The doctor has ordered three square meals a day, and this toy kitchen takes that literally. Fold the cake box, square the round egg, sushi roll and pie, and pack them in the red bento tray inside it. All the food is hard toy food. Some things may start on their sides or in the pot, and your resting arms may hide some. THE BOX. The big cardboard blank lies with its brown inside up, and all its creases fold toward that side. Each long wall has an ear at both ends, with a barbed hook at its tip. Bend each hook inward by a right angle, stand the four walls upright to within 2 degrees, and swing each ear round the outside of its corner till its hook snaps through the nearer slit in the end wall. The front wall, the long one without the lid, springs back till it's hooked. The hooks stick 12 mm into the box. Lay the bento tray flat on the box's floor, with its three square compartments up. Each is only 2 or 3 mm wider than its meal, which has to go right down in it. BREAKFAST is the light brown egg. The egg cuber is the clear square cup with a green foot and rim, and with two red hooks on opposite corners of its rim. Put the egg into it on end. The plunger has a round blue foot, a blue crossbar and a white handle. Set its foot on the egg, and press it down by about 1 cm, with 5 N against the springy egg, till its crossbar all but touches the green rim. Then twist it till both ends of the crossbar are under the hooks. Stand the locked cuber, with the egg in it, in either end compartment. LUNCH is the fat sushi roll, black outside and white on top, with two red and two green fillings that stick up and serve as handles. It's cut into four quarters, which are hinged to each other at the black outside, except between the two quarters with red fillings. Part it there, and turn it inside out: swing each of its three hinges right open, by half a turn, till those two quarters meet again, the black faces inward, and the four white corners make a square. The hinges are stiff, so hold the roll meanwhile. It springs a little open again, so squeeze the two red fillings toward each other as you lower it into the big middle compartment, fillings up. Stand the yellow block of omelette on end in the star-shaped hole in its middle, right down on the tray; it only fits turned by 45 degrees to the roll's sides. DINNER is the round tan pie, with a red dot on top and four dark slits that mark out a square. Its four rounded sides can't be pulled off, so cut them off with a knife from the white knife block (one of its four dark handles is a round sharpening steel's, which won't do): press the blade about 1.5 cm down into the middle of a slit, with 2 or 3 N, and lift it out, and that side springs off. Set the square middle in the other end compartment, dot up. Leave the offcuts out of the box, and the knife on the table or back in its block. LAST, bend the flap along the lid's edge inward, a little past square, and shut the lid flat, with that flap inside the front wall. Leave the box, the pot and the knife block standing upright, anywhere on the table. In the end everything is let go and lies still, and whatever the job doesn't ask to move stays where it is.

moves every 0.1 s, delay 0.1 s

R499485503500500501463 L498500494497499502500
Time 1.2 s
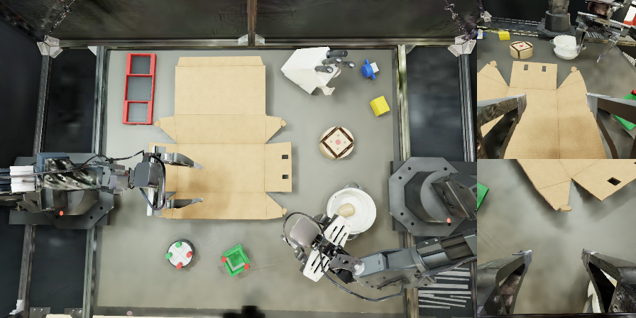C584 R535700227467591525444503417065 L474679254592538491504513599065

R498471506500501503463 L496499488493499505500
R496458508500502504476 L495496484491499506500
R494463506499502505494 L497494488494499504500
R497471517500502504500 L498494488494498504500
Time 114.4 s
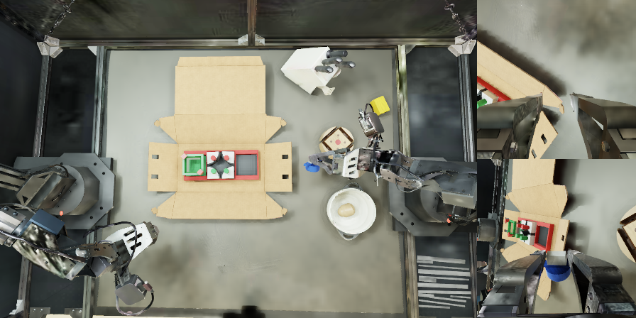C584 R540689272426562525434427483027 L442689225525596507584474548029

R492500493502496500490 L502498494502501503500
R492499494502496500490 L502498493502501503500
R493498496502497500490 L503497494
R493497497 L504497495
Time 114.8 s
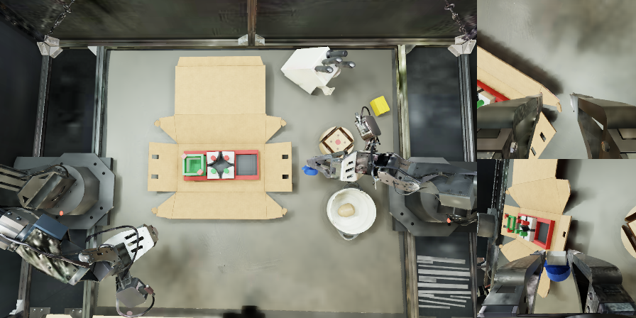C584 R539690270425562524434428480027 L441689225522597509586477546029

R493497499 L504497496
R493497500 L505497496
R494497499 L505497496
R494496499 L503498498
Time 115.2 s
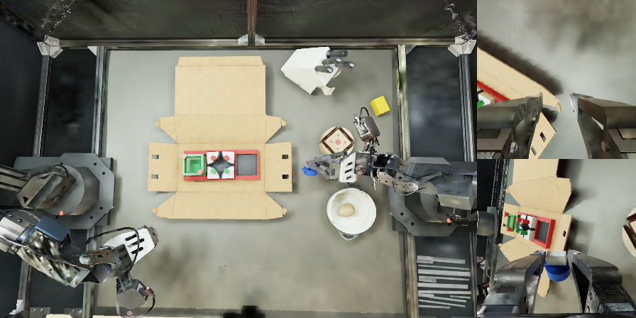C584 R538690270425562524434428479027 L441689224522597509586477546029

R496498499 L502498498
R497499500
hold
hold
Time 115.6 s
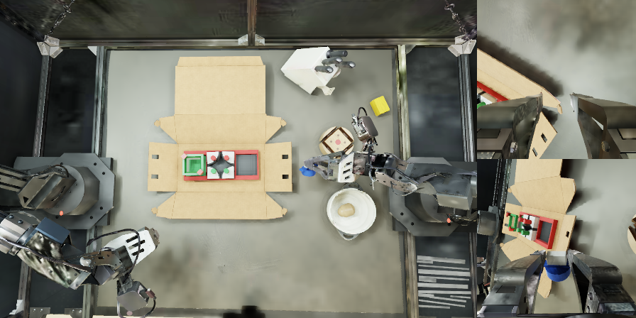C584 R537689270425561524434428478027 L442689223522597509586476546029

R490499489504494501490 L497500494503503505500
R480499477509489502490 L493500488506506511500
R482499478508489502490 L493501489506506510500
R481499477509489502490 L493500489506506511500
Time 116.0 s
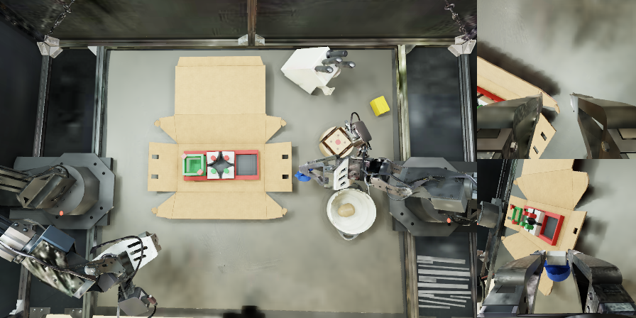C584 R532689264421559520438429466027 L440689221514598514590482540029

R478499477512489502490 L493500487507506514500
R481499478510490502490 L493500489505505512500
R479499475510491503490 L492500489506505512500
R476498475512491504490 L491500487506506514500
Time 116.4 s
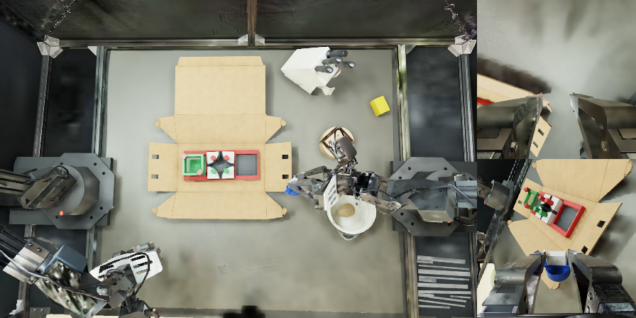C584 R525689257418554518445433451027 L438689217501598520594492533029

R480498477510491503490 L492501489506505512500
R479497476511492503490 L496500494503503507500
R477498475513492504490 L498499498
R479497475511493504490
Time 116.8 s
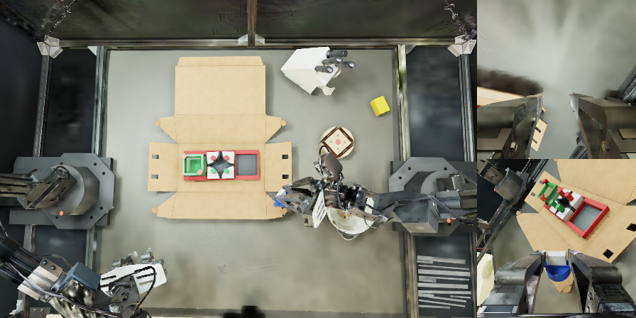C584 R517689248414549516454440435027 L437689214492596525596501528029

R478496475511493505490
R476496475513494506490
R478497476512495505490
R478496473512495506490
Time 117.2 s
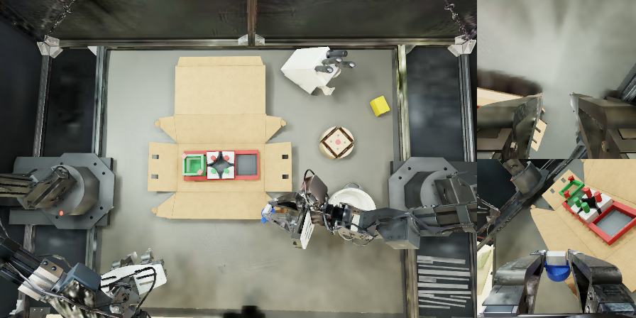C584 R509688239410542516463448423027 L437689214492596525596501528029

R475496473513496507490
R478495475512496507490
R478496474512497507490
R475495473513498507490
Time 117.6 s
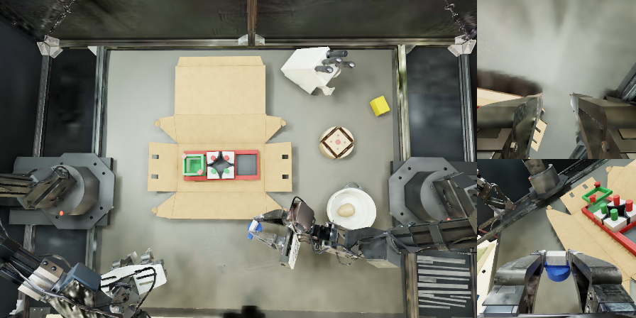C584 R500688230407532517470459414027 L436689214491596526596501528029

R477495474512499507490
R477499473513500507490
R476504473514501507490
R480504476512501507490
